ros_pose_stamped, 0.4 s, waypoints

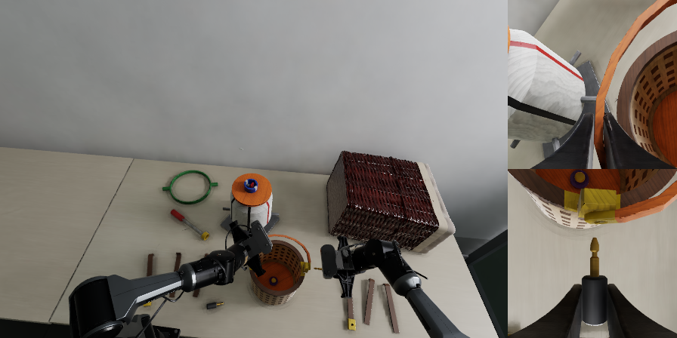R 210 -193 163, 16 34 -93, 99 -4 16, 16. L 269 26 199, 66 -38 -64, -72 -56 -41, 7. Camera -111 36 962, 66 2 -75, 6 -100 3
right_pose: {position: {x: 0.2095, y: -0.1928, z: 0.1633}, orientation: {x: -0.697, y: -0.691, z: -0.181, w: 0.065}}
right_gripper: {position: 0.0163}
left_pose: {position: {x: 0.2691, y: 0.0264, z: 0.1991}, orientation: {x: -0.776, y: 0.468, z: -0.422, w: 0.009}}
left_gripper: {position: 0.0068}

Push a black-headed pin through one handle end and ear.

right_pose: {position: {x: 0.2104, y: -0.1907, z: 0.1642}, orientation: {x: -0.696, y: -0.691, z: -0.184, w: 0.060}}
right_gripper: {position: 0.0000}
left_pose: {position: {x: 0.2686, y: 0.0235, z: 0.1976}, orientation: {x: -0.770, y: 0.475, z: -0.426, w: -0.003}}
left_gripper: {position: 0.0000}
